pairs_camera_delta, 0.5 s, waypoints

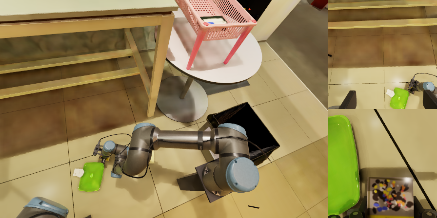R -497 403 1263, -42 48 77, 12 -81 57, 57. L -569 25 278, -30 0 95, 93 -22 29, 88. Camera 1394, 15 -47 -87

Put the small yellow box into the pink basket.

R: position x=-3 y=-1 z=-3 rotation rx=-0.2 ry=-0.3 rz=+0.1 grip=-32 | L: grip=+1
